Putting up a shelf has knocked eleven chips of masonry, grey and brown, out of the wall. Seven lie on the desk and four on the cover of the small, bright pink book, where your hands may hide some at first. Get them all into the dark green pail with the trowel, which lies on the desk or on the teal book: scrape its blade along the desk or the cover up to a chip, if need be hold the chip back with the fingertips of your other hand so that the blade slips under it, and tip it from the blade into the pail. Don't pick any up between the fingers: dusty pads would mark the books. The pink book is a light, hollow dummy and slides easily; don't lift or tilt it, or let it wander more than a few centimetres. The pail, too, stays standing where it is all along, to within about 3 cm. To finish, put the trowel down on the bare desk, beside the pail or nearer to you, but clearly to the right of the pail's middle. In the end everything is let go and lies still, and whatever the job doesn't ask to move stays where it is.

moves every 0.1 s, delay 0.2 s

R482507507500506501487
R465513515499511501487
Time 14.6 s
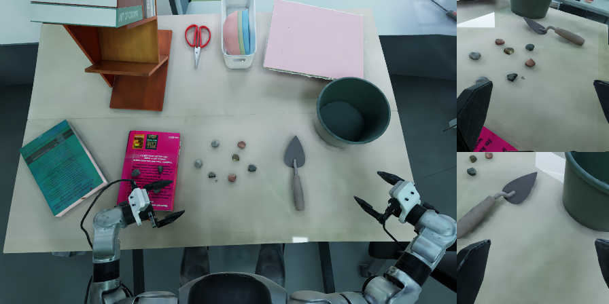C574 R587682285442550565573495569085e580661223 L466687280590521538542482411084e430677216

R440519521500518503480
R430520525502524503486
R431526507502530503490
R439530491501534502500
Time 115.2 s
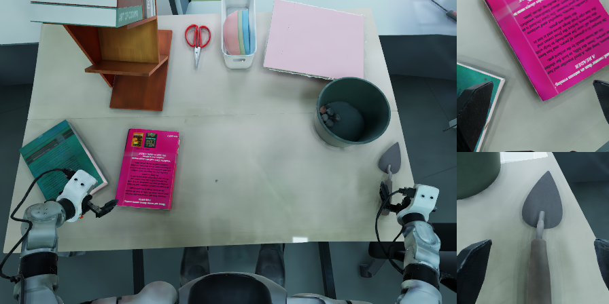C574 R614694287517556581598499480083e583643220 L419684284532583545582499443084e422629224

hold
hold
hold
hold
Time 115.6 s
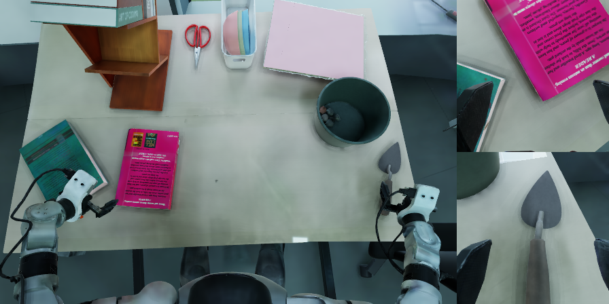C574 R615694287517556581598499480083e583643220 L419684284532583545582499443084e422629224

hold
hold
hold
hold
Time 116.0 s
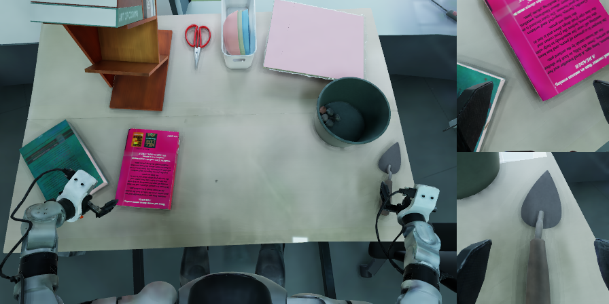C574 R615694287517556581598499480083e583643220 L419684284532583545582499443084e422629224

done
